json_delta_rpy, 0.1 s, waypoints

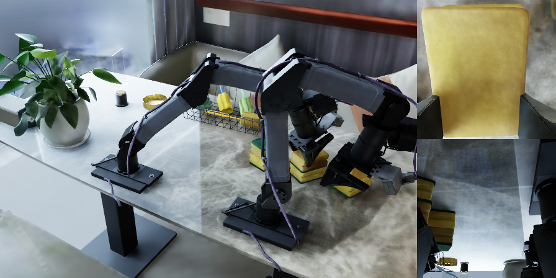R 102 -362 136, 4 24 -97, -99 14 0, 87. L 244 -249 65, 36 -26 -89, -59 -80 -1, 54. Camera -791 -494 757, 75 42 -52, 48 -87 0

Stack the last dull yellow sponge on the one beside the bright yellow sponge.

{"right": {"position": {"x": 0.5, "y": 0.5, "z": -0.1}, "rotation": {"roll": -0.3, "pitch": 0.5, "yaw": 0.5}}, "left": {"position": {"x": 0.6, "y": -1.4, "z": 2.4}, "rotation": {"roll": -0.2, "pitch": -0.1, "yaw": 0.1}, "grip": 0.50}}
